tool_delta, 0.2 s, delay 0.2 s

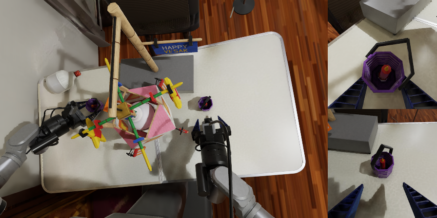R 27 826 51, -10 61 79, 99 -3 15, 81. L -496 851 121, 57 61 55, 67 4 -74, 58. Camera 903, -19 98 12, 98 19 0

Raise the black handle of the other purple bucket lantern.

R500500500500500500501 L486508488486500512494
